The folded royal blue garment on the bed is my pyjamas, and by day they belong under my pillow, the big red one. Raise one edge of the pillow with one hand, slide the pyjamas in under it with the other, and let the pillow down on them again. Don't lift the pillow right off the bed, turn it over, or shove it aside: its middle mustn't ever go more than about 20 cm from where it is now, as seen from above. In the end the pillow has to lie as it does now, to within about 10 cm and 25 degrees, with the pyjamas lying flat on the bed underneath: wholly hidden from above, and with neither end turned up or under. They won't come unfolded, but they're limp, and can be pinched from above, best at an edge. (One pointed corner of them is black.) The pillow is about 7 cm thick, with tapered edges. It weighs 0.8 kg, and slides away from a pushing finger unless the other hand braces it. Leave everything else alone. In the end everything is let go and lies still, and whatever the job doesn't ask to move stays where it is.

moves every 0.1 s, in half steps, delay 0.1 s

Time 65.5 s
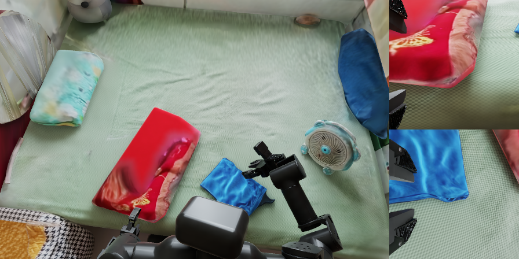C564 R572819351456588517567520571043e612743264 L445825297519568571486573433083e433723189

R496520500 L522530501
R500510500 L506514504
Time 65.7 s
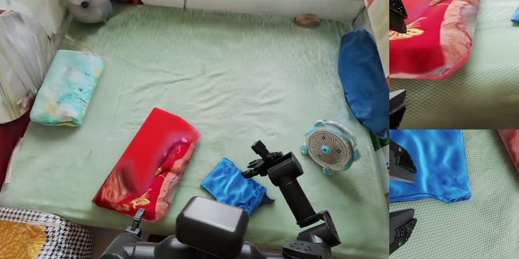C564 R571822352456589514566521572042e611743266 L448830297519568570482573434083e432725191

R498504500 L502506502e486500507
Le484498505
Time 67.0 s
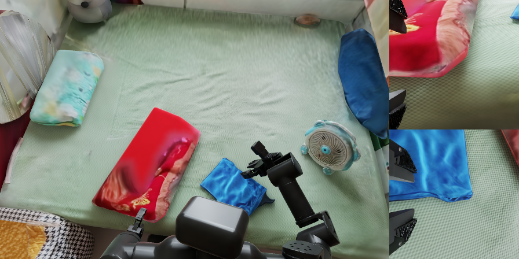C564 R571824352456589515565520573042e611743266 L448831298519568571482573434083e430726192

R500508498 L506504508
R502510498 L509504510
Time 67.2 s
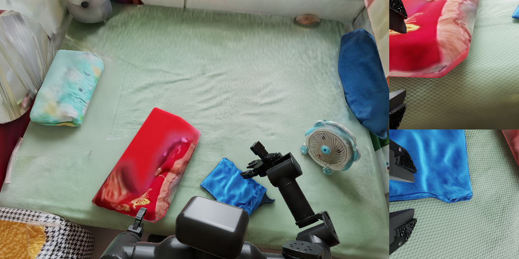C564 R571824352456589515565520573042e611743266 L449832298519568571482573434083e427726194

R500508496 L502504508
R502508496 L502502508
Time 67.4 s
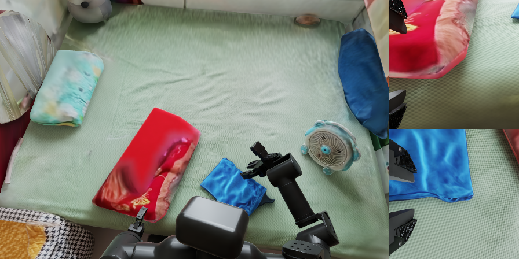C564 R571825352456589515565520573042e610743266 L449832299519568571482573434083e427727194

R500508496 L503502510
R500510496 L505504512e487506513
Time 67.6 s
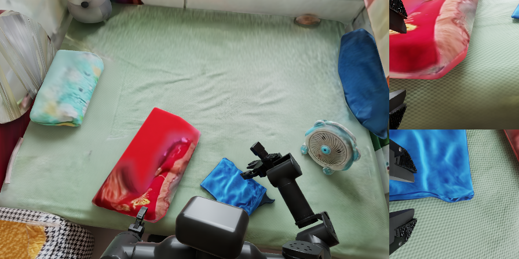C564 R571825352456589515565520573042e610744266 L450832300519568570482573434083e427728195

R500506498 L502502508e485502511
R502508498 L504500508
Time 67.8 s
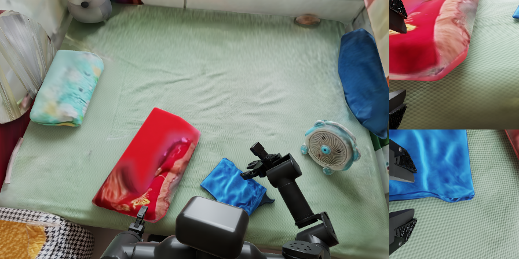C564 R571826352456589515565520573042e610744266 L450833300519568570482573434083e426728195

R502508498 L505500512
R500510498 L505500514
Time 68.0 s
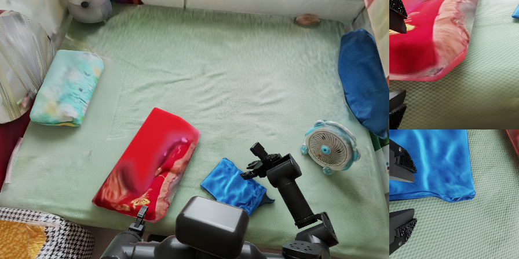C564 R571827352456589515565520573042e610744266 L450833301519568570482573434083e426728196

R500506498 L503500510
R500508498 L503500510
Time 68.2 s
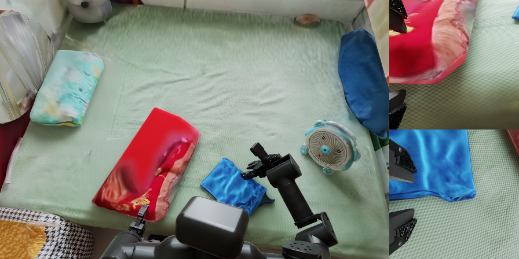C564 R571827352456589515565520573042e610744266 L450833302519568571482573434083e426729196

R500508498 L503500512
R500510498 L503500514
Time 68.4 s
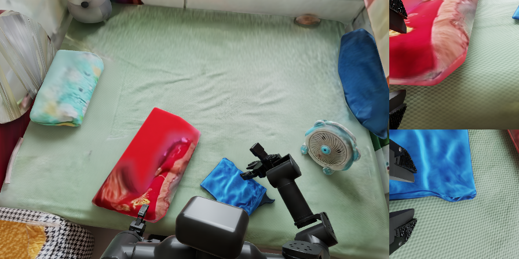C564 R571828352456589515565520573042e609744266 L451833303519568570482573434083e426729197

R500506498 L502500508
R502506498 L502500508
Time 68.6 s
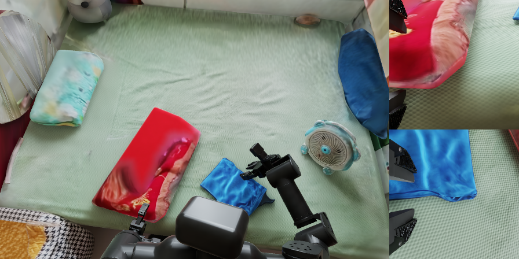C564 R571828352456589515565520573042e609744266 L451833304519568571482573434083e426730197

R502508498 L503500510
R500510498 L503500514e491506511
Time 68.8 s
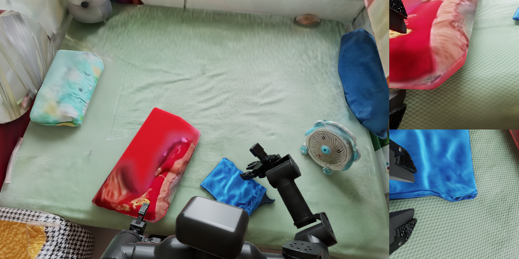C564 R571829352456589515565520573042e609744266 L451833304519568570482573434083e426730198

R500506496 L503500510e490504509
R500508496 L502500504
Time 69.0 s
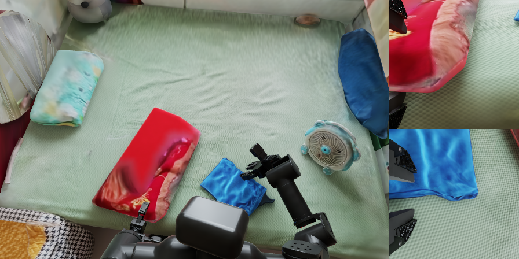C564 R571830352456589515565520573042e609744266 L451833305519568571482573434083e425731198

R500510498
R500508498
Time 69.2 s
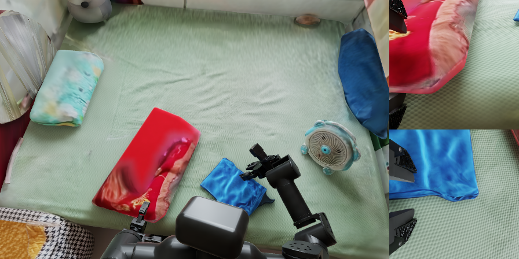C564 R571830352456589515565520573042e609745266 L451833305519568571482573434083e425731199

R500508498
R502510500
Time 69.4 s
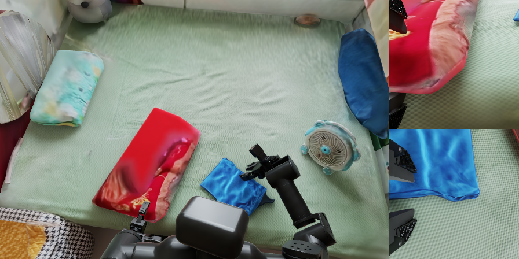C564 R571831351456589515565520573042e608745266 L451833305519568571482573434083e425731199

R502510498
R500508498
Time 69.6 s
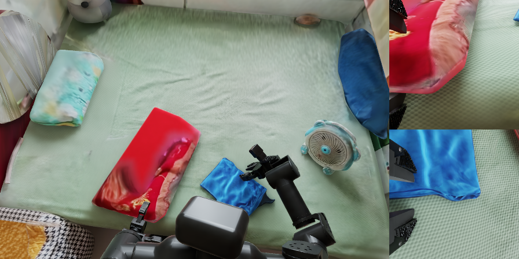C564 R571832351456589514565520573042e608745266 L451833305519568571482573434083e425731199

R500510500
R500500500
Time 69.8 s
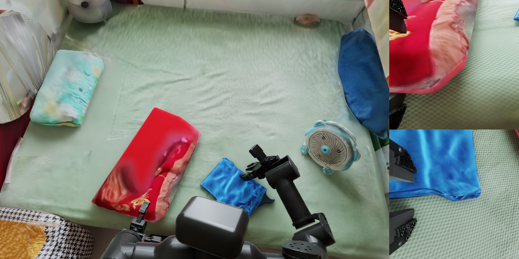C564 R571832352456589515565520573042e608745266 L451833305519568571482573434083e425731199

R500500500
hold
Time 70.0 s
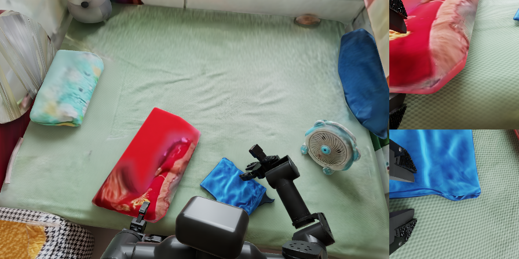C564 R571832352456589515565520573042e608745267 L451833305519568571482573434083e425731199

hold
hold
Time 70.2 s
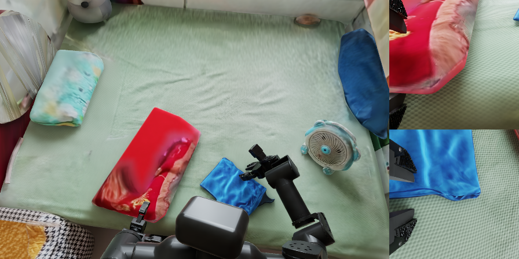C564 R571832352456589515565520573042e608745267 L451833305519568571482573434083e425731199

hold
hold
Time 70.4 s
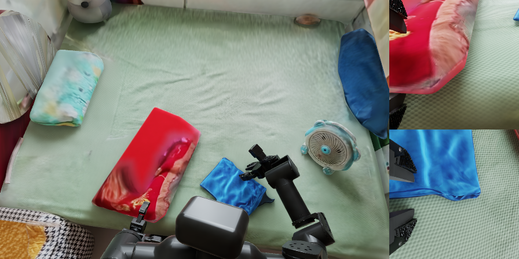C564 R571832352456589515565520573042e608745267 L451833305519568571482573434083e425731199

hold
hold
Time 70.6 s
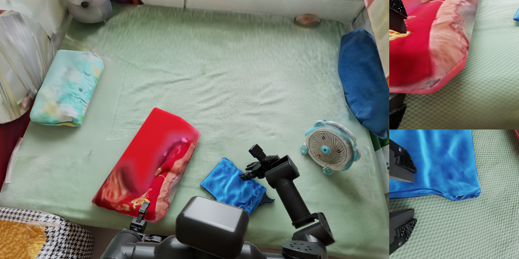C564 R571832352456589515565520573042e608745267 L451833305519568571482573434083e425731199

hold
R500498500500500500460 L500498500500500500460
R500496500500500500460 L500494500500500500460
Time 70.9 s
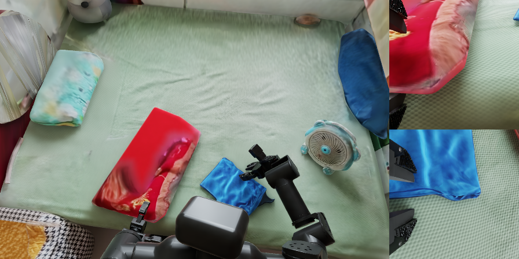C564 R571832352456588514565521573036e608745267 L451833305519568570482573434079e425731199

R504496502502500500464 L500492500500500500460
R508498496500500498480 L498492498500500500460
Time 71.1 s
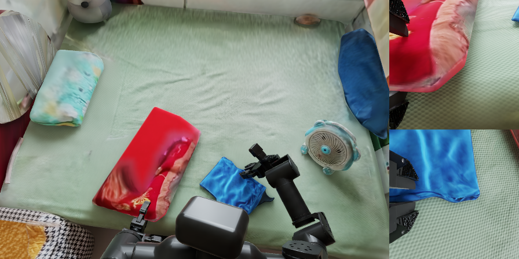C564 R571830352456588515565520574015e608745267 L452832306520568571482573434075e425730199

R501502490498500500491 L498492498500500500460
R501504490498500500491 L498494500500500500460
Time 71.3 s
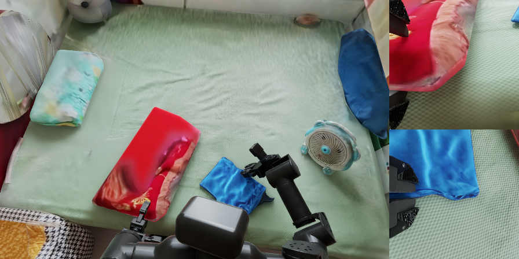C564 R571830353456588515565520574010e608744267 L452832305520568571482573434074e424730198

R502504494498500500491 L496496500
R502504494 L496498500
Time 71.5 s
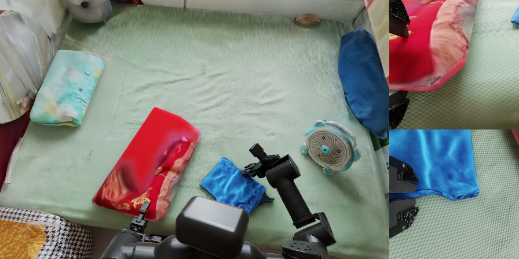C564 R571830352456589515565520574010e608744267 L452831305520568571482573434073e424730198

R502504494
R502504494
R502502494
R502502496
R502502496
R502502496
R500502496
R500502494500506500491 L498490500498500498490
R500500494500510500491 L498480500496500496490
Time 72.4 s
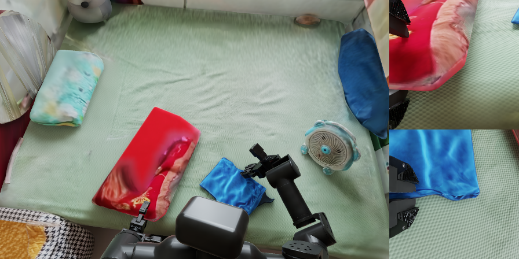C564 R571830352456589515566520573010e608745266 L451830305520568570483573434072e424729198

R495496488500522500491 L496456502490500493490
R491492482498532502491 L494438502485500489490
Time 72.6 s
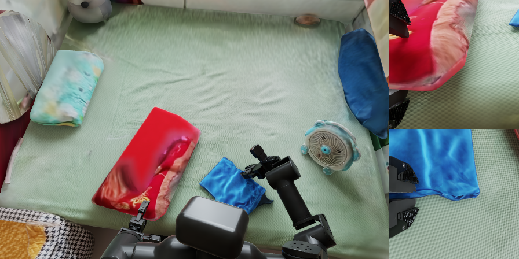C564 R571830351457589517569520570010e608746264 L451828305521569569484572432072e422728198

R483488477498542504491 L490420505483502485490
R477486477498546504491 L486410507483502483490
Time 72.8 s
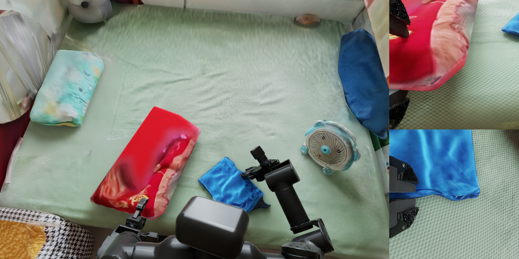C564 R571830349460589522577520560010e605749260 L451821306525572565487569428072e419724197

R469488476500548506491 L482406509481502483490
R469490478500548508491 L481408513481502483490
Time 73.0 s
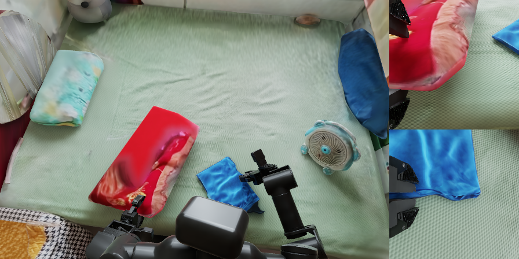C564 R568830345464589528588522542010e597754253 L449809307531575558493563423071e413718198

R469492476501548510491 L477410517481502483490
R467492478501550510491 L473410522481502483490
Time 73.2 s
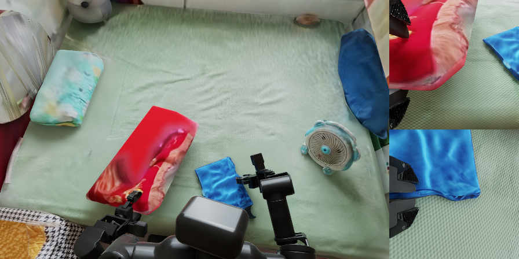C564 R565830343466589532592524531010e590757249 L447803309535577554495559419071e410715199

R459492476501550512491 L473420522483502487490
R453494475501548514491e425508440 L475430521485502489490
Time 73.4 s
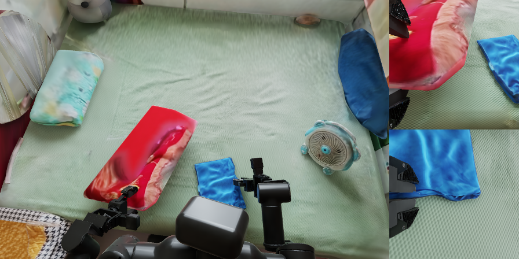C564 R560830339471587539596528510010e577760242 L444792311540578547499552415070e406713201

R449496477503548516491e476498431 L483452517489502491490
R455498477503552514491 L489470513494502494490
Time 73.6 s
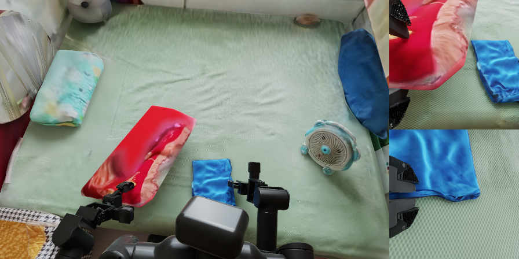C564 R554830337471586543595532498010e572760236 L442787313544579544500548412070e404712203

R435498476503556518491e499490412 L494488506
R420504472503556520491e493486414 L498498502
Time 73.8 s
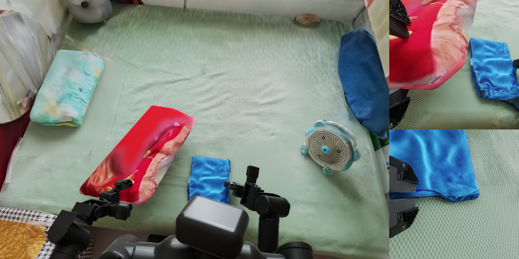C564 R550829336474584548592537486010e572760231 L441785313544579543500547412070e403712204

R399510482503540524491
R382506499507530526491
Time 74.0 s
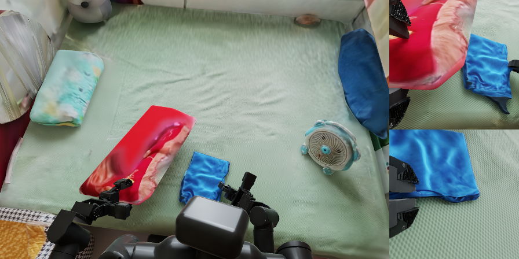C564 R542830334478581554585543469010e571758223 L441785314544579542500547412070e403712204

R373500523512516527491e490502505
R374502535511504525491e500508534
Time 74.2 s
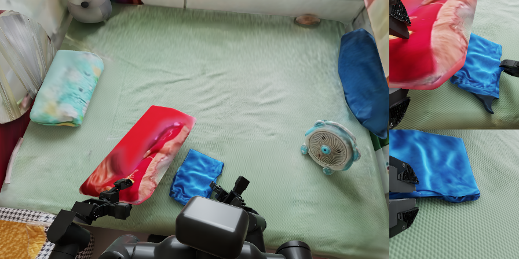C564 R526830335474576559575555463010e569758221 L441785314545579542500547412070e403712205

R383500549511498521491
R383498555511500519491
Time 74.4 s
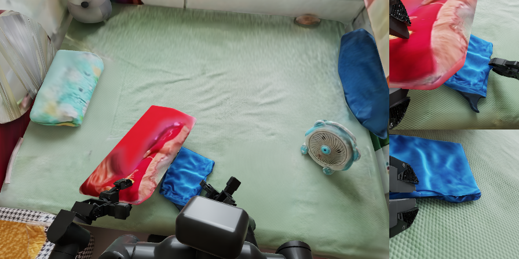C564 R518831338469573561572560465010e568759224 L441785314545579542500547412070e403712205

R381498557509500516491
R383502557507498512491e498508604
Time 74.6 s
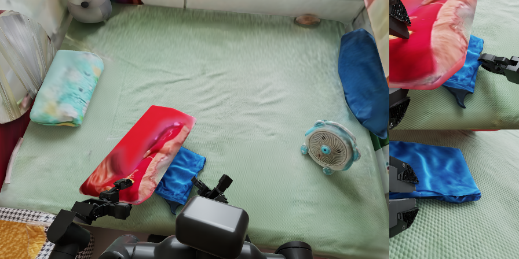C564 R506831343465569563567566466010e567760231 L441785314545579542500547412070e403712205

R391500556506498506491
R403502554
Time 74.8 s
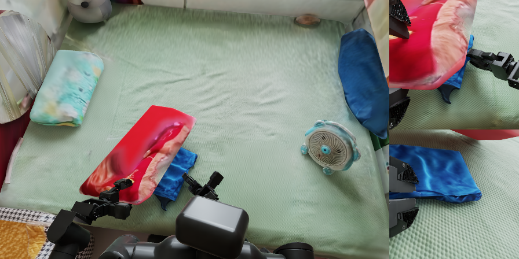C564 R494832348462566564564569467010e566760241 L441785314545579542500547412070e403712205

R418500545
R434500536
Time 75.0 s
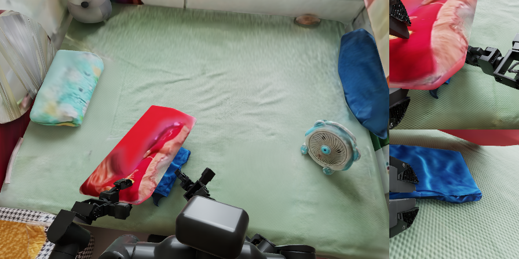C564 R485832352462566565563570467010e565759252 L441785314545579542500547412070e403712205

R459500526
R475498519504496496491
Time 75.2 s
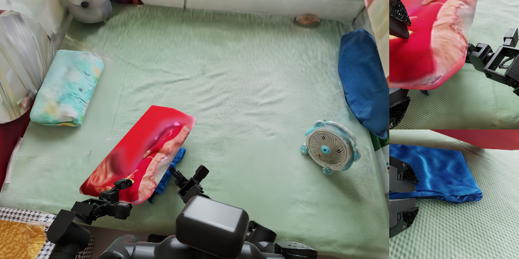C564 R479833355462566565563570467010e564757262 L441785314545579542500547412070e403712205

R491496511
R498496506
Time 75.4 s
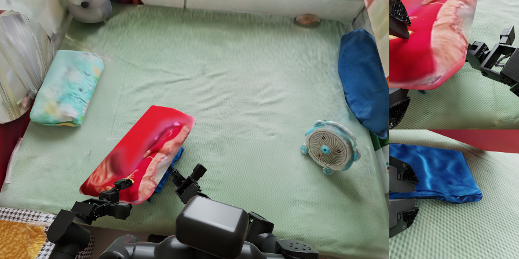C564 R477833356461566565564569468010e564755268 L441785314545579542500547412070e403712205

R502498504
R502498506
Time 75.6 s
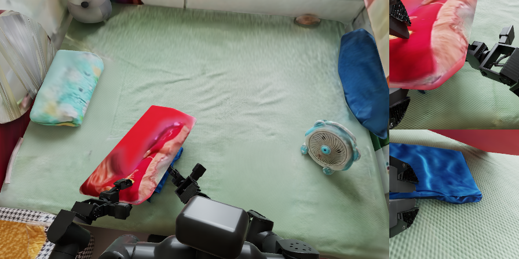C564 R477833356461566565565569469010e564754269 L441785314545579542500547412070e403712205

R502496506
R502496506
R502496506
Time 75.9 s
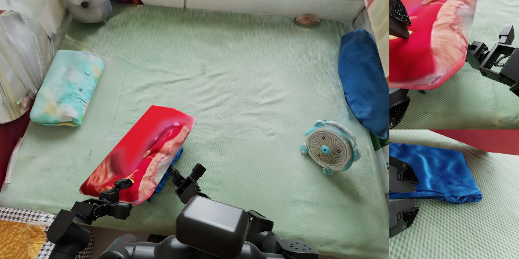C564 R477833356461566565565569469009e564754269 L441785314545579542500547412070e403712205

R500496504
R500498504
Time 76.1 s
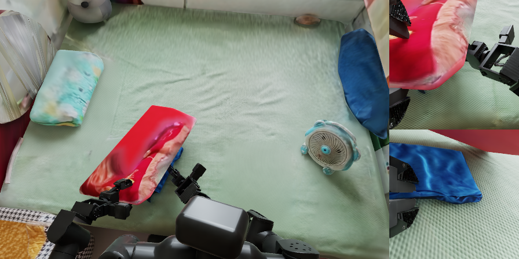C564 R477833356461566565565569468009e564754269 L441785314545579542500547412070e403712205

hold
hold
hold
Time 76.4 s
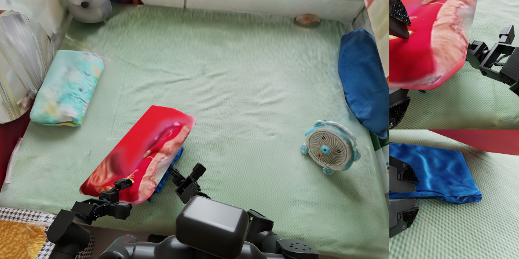C564 R477833357462566565565569468009e564754269 L441785314545579542500547412070e403712205

hold
R498496500502500502521
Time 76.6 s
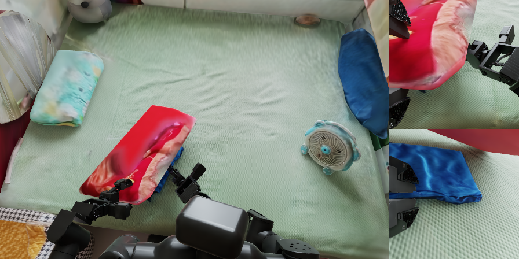C564 R477833357462566565565569468009e564754269 L441785314545579542500547412070e403712205

R498494500502500502521
R502488494500500500523
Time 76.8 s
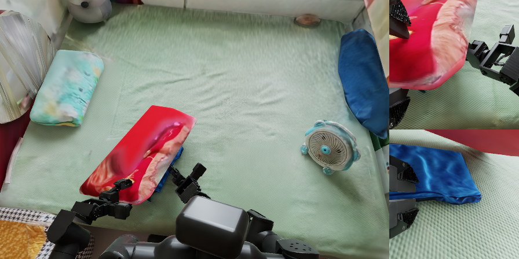C564 R477832357461565566565570469016e564754269 L441785314545579542500547412070e403712205

R505482490498500500513
R513480481500500500507
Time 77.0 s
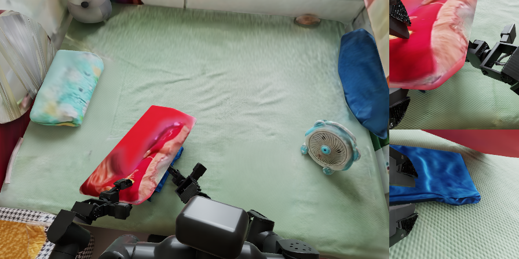C564 R478830356462565565565569468031e566755269 L441785314545579542500547412070e403712205

R519480473
R543470451e575506480 L504506498502500502490
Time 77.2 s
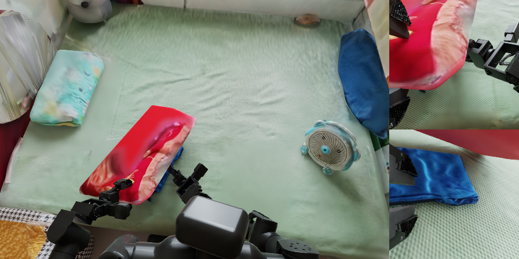C564 R480828354462565566565569468033e571755267 L441785314545579542500547412070e403712205

R560456435e602502470 L508514494506500502490
R576450428 L515534483510500505490
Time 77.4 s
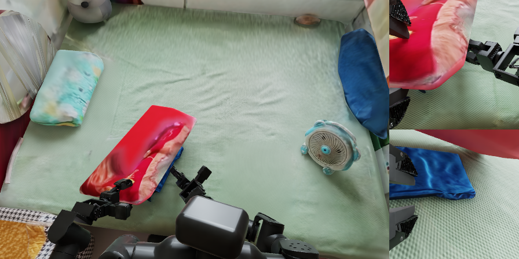C564 R486826351463565566565569468033e577756265 L442786314544578543500549413069e403712204

R576444426 L519550475513498511490
R584446429 L524568469513498513490
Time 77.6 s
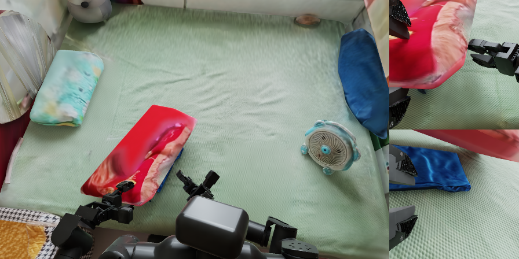C564 R494821344463565566565569468033e589755261 L443790312542578547498553415068e405712202

R584446431 L528576466515500515490
R587450435e596466434 L526582468517500515490
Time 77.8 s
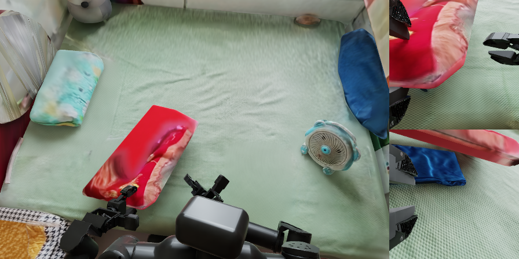C564 R504816338463565566565569468033e600752257 L445796310537577552495558418067e409713199

R587452439e592458433 L524584471517498515490
R575460450 L521586475515498515490
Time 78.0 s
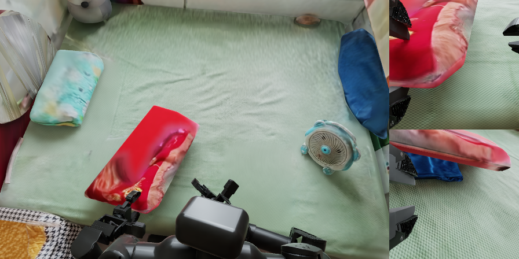C564 R515810330462565566565569468033e611747250 L447806307531574559491564424066e413716196

R562464460 L519584477515498515490
R539476474 L513576483515498513490
